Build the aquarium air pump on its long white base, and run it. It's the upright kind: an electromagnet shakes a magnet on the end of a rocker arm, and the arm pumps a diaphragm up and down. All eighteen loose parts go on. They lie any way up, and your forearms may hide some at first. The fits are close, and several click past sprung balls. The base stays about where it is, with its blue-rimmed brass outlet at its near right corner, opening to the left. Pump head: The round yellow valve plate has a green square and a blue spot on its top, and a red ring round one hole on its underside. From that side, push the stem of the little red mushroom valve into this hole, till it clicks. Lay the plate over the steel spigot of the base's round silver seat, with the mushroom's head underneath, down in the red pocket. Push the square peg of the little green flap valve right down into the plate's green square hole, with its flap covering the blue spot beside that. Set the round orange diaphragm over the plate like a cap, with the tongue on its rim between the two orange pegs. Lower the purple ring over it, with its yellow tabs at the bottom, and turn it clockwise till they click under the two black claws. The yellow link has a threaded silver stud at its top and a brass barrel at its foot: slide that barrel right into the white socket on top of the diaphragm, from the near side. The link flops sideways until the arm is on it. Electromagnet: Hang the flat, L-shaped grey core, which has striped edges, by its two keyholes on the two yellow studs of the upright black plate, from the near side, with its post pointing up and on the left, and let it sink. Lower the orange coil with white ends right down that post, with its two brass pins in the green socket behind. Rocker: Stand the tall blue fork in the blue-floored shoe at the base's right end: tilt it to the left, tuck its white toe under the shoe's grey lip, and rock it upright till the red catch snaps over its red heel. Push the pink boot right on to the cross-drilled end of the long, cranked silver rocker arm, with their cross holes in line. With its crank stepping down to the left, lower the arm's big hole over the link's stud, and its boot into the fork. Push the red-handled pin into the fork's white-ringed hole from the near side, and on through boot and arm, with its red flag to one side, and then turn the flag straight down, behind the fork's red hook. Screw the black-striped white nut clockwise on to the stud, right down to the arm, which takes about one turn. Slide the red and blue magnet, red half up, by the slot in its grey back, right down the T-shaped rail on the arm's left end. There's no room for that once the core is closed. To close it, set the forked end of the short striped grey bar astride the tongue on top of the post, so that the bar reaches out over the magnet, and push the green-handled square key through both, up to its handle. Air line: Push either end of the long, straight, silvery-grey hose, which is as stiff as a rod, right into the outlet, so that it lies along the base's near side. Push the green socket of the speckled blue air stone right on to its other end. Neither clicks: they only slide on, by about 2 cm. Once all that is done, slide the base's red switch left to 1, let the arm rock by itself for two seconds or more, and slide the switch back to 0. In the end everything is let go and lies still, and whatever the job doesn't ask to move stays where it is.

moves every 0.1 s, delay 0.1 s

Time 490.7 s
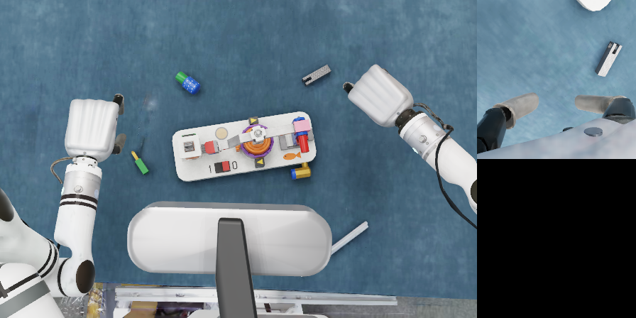C581 R564745318500598519427487567036e616684219 L443729301534590526501472596036e419646254

R490518524499508496500 L474491504505505496500
R489519529500508494500 L465490504506505497500
R494514521500506496500 L476493503504504498500e483498485
R491513520500506496500 L489498501
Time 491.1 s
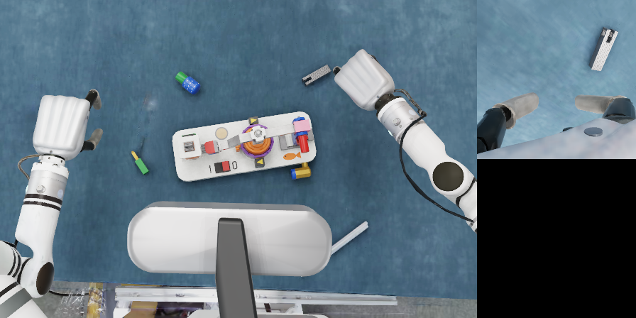C581 R560752327507598518433492574036e610682231 L433726302541586529504466594036e412644249

R490518525499509496500e470491537
R486519527499508495500 L501499502
R492514520500505495500
R493512516500505497500
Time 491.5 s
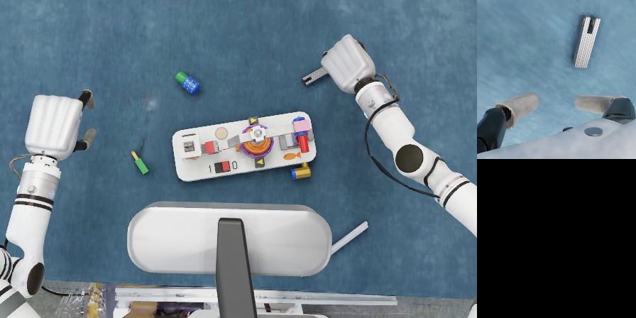C581 R556758337514598515440496580036e599679244 L431726302542586530505465594036e411644247

R494512515500505498500
R492511513499504498500
R494510510499504498500
R495507508500503498500
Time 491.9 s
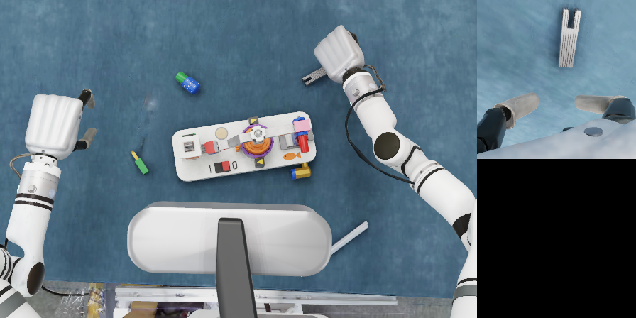C581 R554762343519597514446498584036e590681249 L431725303542586530505465594036e411644247

R496506506
R497505506500502499500
R497505506
R496505505499502499500
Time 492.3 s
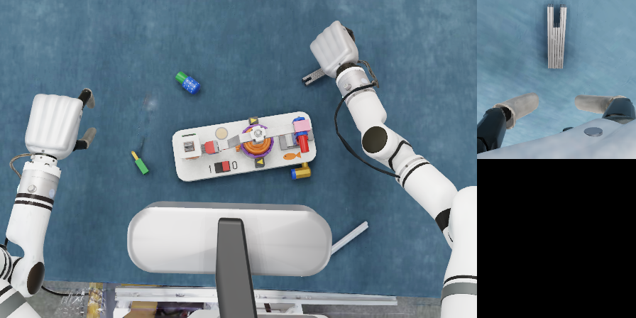C581 R553764346521597513448499586036e584683251 L431725303542586530505465593036e411644247

R497505505
R496503503
R499503501
hold
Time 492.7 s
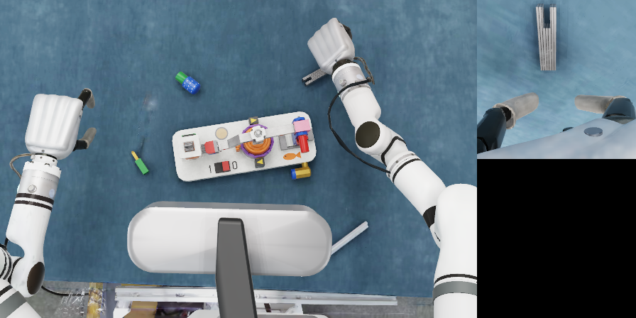C581 R552766348522597512450500586036e580684252 L431725303542586530505465593036e411644247

hold
hold
hold
R498501499500501499500
R498501499
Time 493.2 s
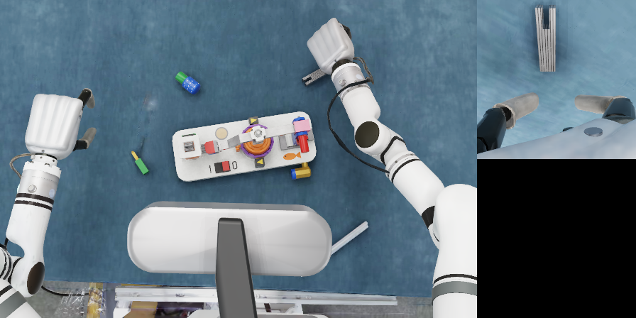C581 R552766348522597512450501586036e579684252 L431725303542586530505465593036e411644247

R498501499
hold
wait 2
R490506490
R482510482
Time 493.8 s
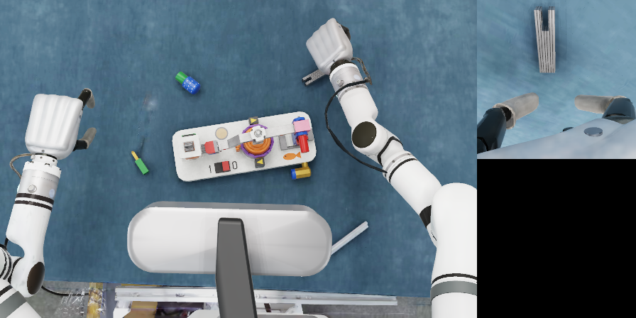C581 R551766347524596513451501587036e578684252 L431725303542586530505465593036e411644247

R479513478
R488508486
R495510493
R498512496
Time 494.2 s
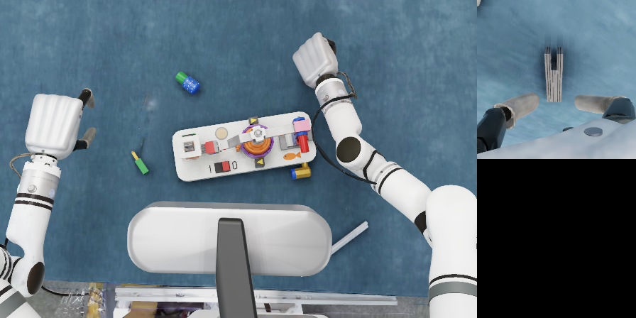C581 R545770341523597512450501587035e577686251 L431725303542586530505465593036e411644247

R498513496
R499511497
R499509498
R500506499
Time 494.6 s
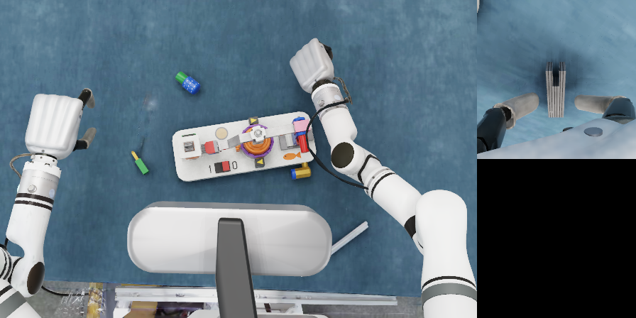C581 R544774340523597512450501587035e575689250 L431725303542586530505465593036e411644247

R501505500
R501506500
R501507500
R500506500
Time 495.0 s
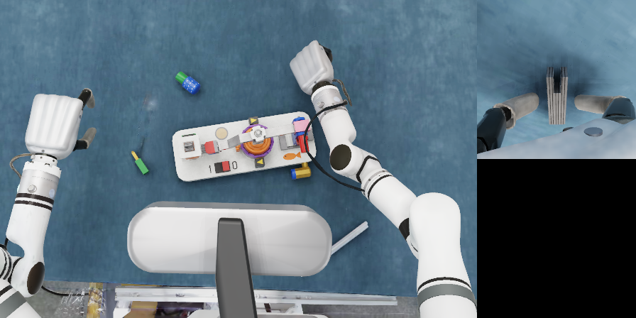C581 R544777340523597512451501587035e573691249 L431725303542586530505465593036e411644247

R500503500
hold
hold
hold
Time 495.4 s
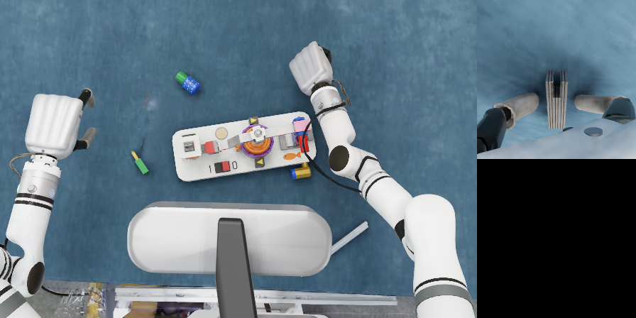C581 R544778340523597512450501587035e571692248 L431725303542586530505465593036e411644247

R501502500500499500489
R501503500500499500489
R501502500
hold
hold
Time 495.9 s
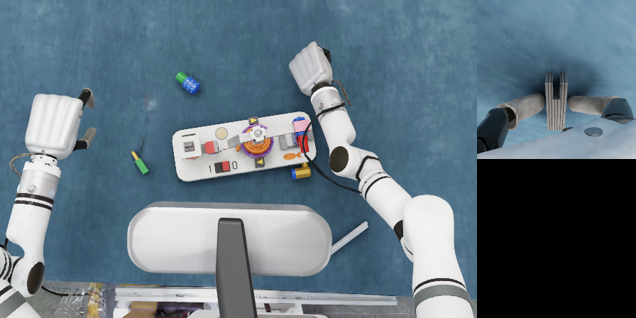C581 R544778340523596513449501586023e571692248 L431725303542586530505465593036e411644247

hold
R501501500500500500478
R501501500500500500478
R500500500500500500487
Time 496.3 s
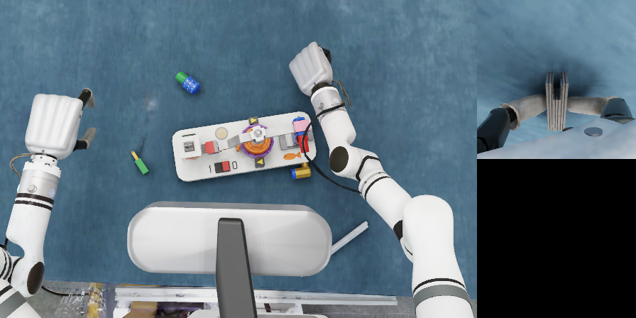C581 R544778340523597513449501586017e571692248 L431725303542586530505465593036e411644247

R500500500500500500487
R500500499500500500487
hold
hold
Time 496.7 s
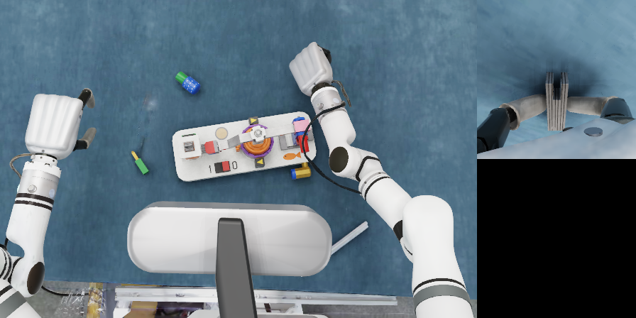C581 R544778340523596513449501586017e571692248 L431725303542586530505465593036e411644247

hold
hold
R500483500
R500465499
R506451494500501504490
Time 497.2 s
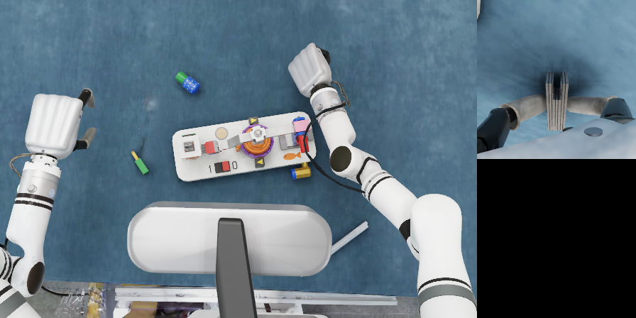C581 R544775339525596513448502585017e576689249 L431725303542586530505465593036e411644247

R514448487501500502490
R518449482501498500490
R517451480501497500490
R521457472501495500490
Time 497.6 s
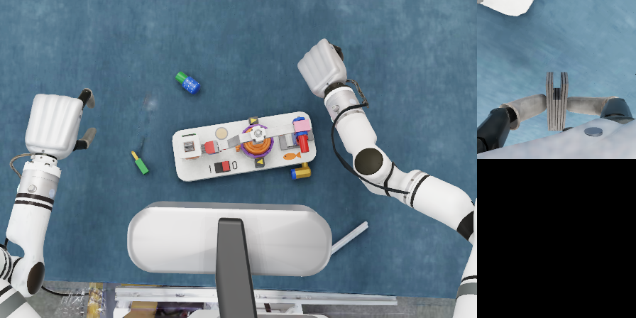C581 R548753331521597513445501583017e595673249 L431725303542586530505465593037e411644247

R524461465501494499490
R521475464501494499490
R516485468501494499490
R513492468501494500490
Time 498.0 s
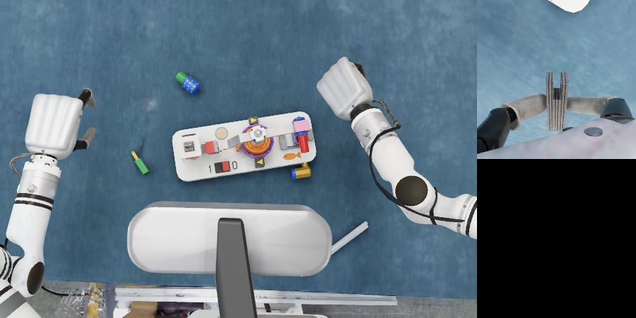C581 R554744318520597515439501579017e608663243 L431725303542586530505465593037e411644247

R508494481501496500490
R505496480501496499490e511495488
R503496472501495499490e513496484
R504499464501494499490
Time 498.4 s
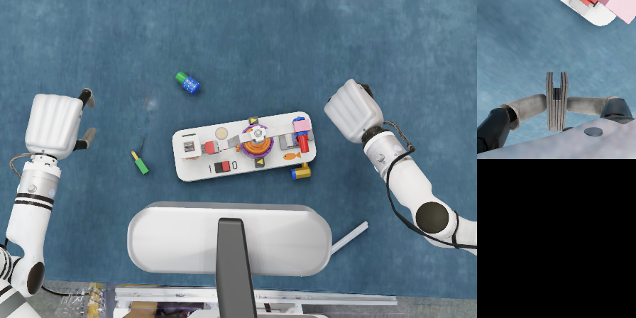C581 R556743307519597516433501574017e615661235 L431725303542586530505465593037e411644247

R503498480501496500490
R498497480501496500490
R494496474502495500490
R492498465501494500490
